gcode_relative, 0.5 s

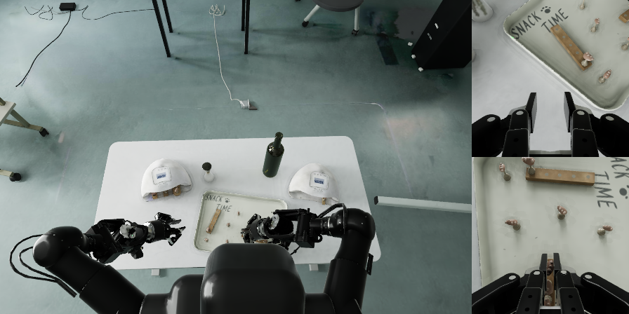R 296 -27 56, 13 45 -88, 96 -29 0, 9. L 310 228 92, 37 -53 -77, -82 -57 0, 32. Camera 13 0 1235, 47 1 -88, 2 -100 0

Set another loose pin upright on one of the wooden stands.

T1 G91 G1 X0.2 Y0.8 Z-18.0 A0.0 B0.0 C0.0 S3.8
T2 G91 G1 X0.0 Y0.0 Z0.0 A0.0 B0.0 C0.0 S31.5
